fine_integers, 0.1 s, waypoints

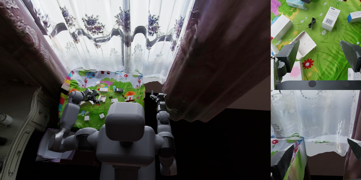R 546 -224 387, 96 12 -25, 12 -99 2, 88. L 473 300 300, 41 -44 -80, -78 -63 -6, 68. Camera -173 -36 1621, 50 1 -87, 6 -100 2
54570,-22417,38747,-24331,-1696,-18822,8820,47270,30047,29959,25017,-12265,8684,6829

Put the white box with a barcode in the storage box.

54570,-22416,38747,-24331,-1696,-18822,8820,48665,26757,27851,24498,-14110,7268,6717
